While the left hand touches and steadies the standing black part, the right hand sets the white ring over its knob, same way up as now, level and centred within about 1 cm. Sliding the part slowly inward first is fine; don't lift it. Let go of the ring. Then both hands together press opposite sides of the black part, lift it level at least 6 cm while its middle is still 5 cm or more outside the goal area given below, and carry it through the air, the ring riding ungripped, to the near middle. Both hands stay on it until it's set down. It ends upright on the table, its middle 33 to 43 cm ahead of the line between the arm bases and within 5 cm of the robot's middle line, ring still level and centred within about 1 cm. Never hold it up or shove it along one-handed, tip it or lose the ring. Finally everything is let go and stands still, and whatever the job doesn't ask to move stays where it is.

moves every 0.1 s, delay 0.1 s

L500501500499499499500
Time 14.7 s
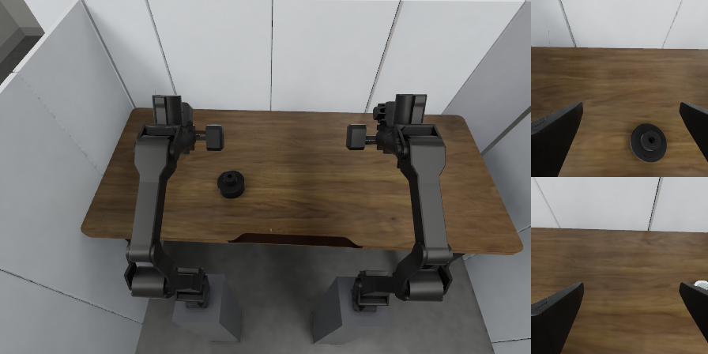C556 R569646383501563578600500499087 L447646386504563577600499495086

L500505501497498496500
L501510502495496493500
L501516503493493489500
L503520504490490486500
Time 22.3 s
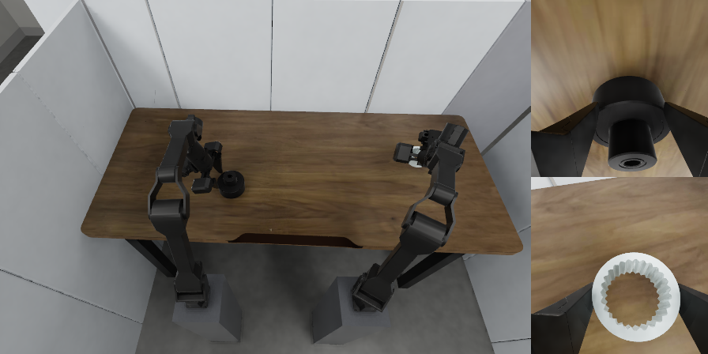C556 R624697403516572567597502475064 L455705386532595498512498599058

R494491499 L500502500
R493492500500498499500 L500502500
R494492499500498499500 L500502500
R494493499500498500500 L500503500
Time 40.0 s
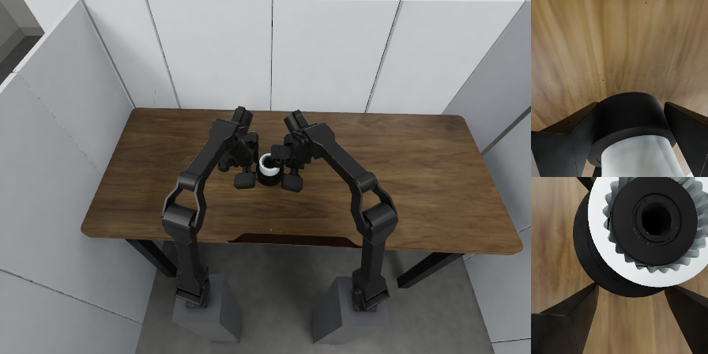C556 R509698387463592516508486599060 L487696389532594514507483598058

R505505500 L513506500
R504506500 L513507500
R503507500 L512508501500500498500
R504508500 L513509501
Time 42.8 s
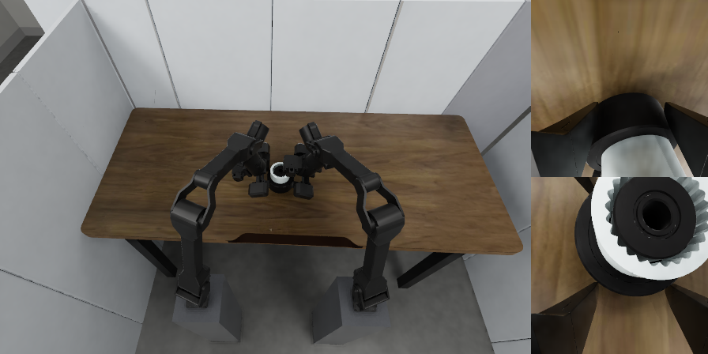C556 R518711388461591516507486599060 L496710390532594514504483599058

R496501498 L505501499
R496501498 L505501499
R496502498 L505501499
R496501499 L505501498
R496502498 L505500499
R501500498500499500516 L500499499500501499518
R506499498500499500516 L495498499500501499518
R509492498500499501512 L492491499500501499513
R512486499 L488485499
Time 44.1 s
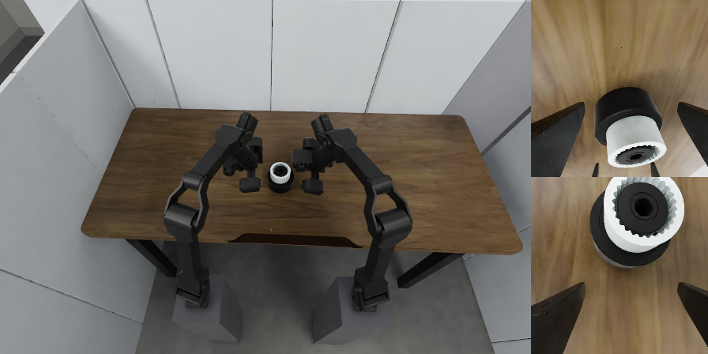C556 R525700386460590515506486599084 L489699389534593513505484599083

R517471495 L483471495
R512479495 L488479496
R506490498 L495490498
R502496500 L498496500
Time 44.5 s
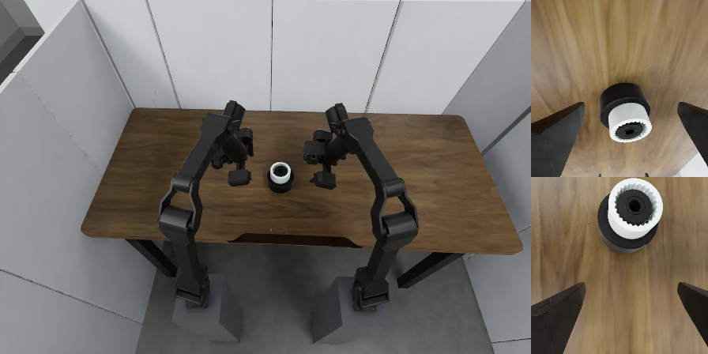C556 R532689384460590515506486599084 L483689388534593514504484599083

hold
hold
hold
hold
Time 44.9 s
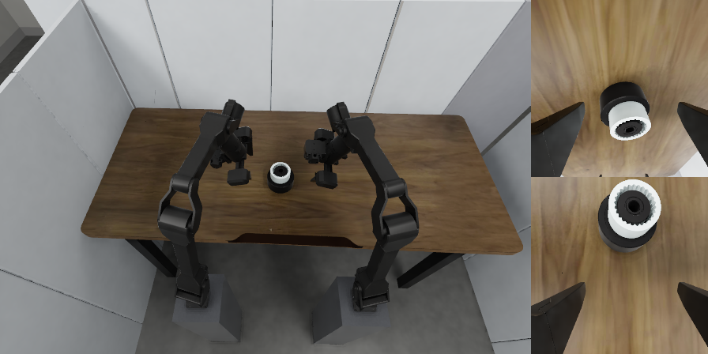C556 R532689384460590515506486599084 L483688388534593514505484599083

hold
hold
hold
hold
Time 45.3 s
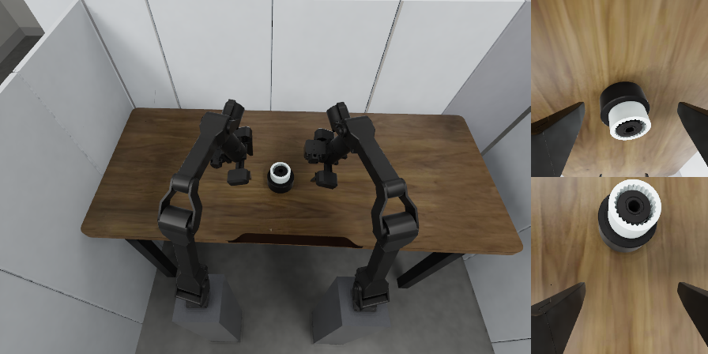C556 R532689384460590515506486599084 L483688388534593514505484599083

hold
hold
hold
hold
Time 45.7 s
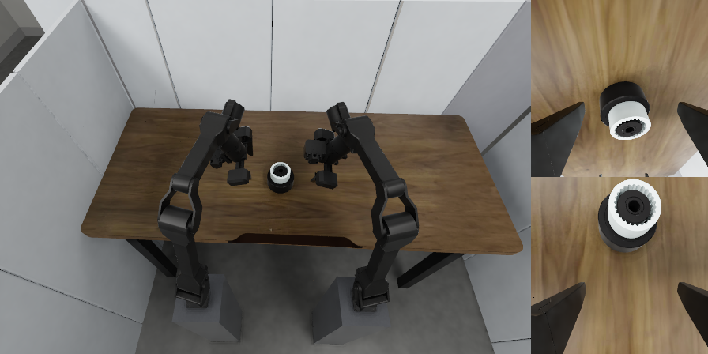C556 R532689384460590515506486599084 L483688388534593514505484599083

done
